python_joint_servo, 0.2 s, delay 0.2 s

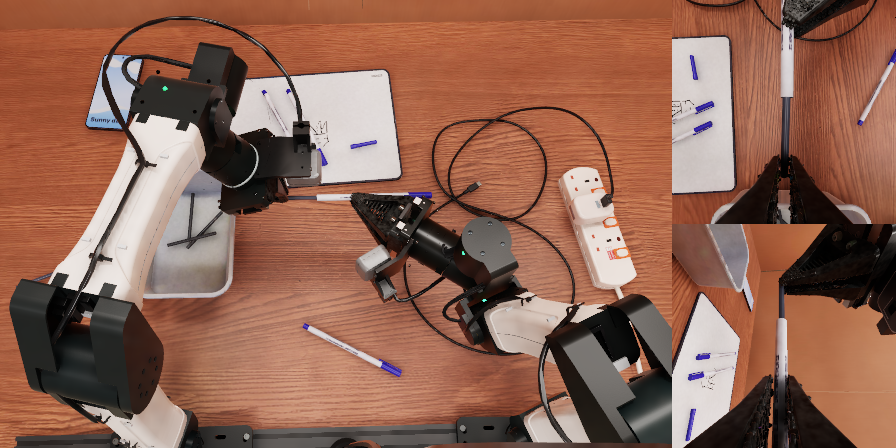R joints 25 91 20 67 -31 -88, 313 -16 177, 58 82 -4, 6 0 100, 8. L joints -14 103 92 -74 26 76, 324 92 186, -2 -45 -89, -100 3 1, 4. Camera 7 24 905, 35 -1 -93, -3 -100 0
right.servo_j([0.430, 1.591, 0.354, 1.178, -0.550, -1.544])
right.gripper.move(0.008)
left.servo_j([-0.248, 1.790, 1.611, -1.292, 0.446, 1.335])
left.gripper.move(0.004)

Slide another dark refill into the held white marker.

right.servo_j([0.433, 1.589, 0.355, 1.165, -0.529, -1.545])
right.gripper.move(0.000)
left.servo_j([-0.344, 1.832, 1.664, -1.269, 0.416, 1.235])
left.gripper.move(0.000)
